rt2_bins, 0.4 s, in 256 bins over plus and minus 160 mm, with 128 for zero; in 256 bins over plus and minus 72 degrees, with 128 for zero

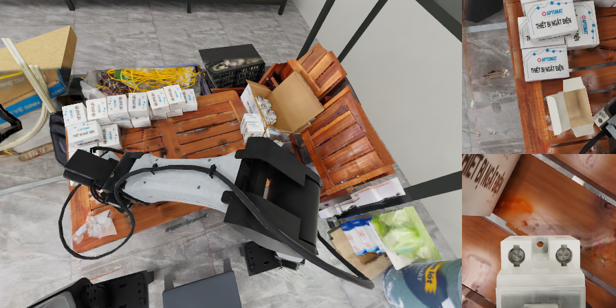R 244 146 33, 29 24 -93, 63 -78 0, 30. L 276 277 306, 48 -1 -88, 0 -100 1, 98. Camera 47 -5 583, 40 -24 -88, -24 -96 15

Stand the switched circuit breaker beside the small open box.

0 128 128 127 128 128 128 109 128 128 128 128 128 128 0
